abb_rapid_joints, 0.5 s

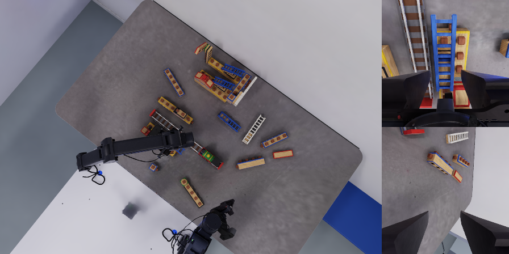R joints 3 41 34 -28 14 97, 271 -329 183, 79 -18 -58, 58 -9 81, 46. L joints -44 130 121 -87 -8 -131, 325 41 104, 0 16 -99, -100 3 1, 45. Camera 296 -116 1526, 10 9 -99, 61 -79 -1
T_ROB_R: MoveAbsJ [2.8,41.4,34.3,-28.2,14.5,97.2], vmax, fine, tool0;
T_ROB_R: g_MoveTo 45.7;
T_ROB_L: MoveAbsJ [-43.8,129.8,120.7,-86.8,-7.9,-131.2], vmax, fine, tool0;
T_ROB_L: g_MoveTo 44.6;

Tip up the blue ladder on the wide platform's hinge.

T_ROB_R: g_MoveTo 45.5;
T_ROB_L: MoveAbsJ [-43.7,129.6,115.9,-82.2,-8.3,-131.2], vmax, fine, tool0;
T_ROB_L: g_MoveTo 44.8;
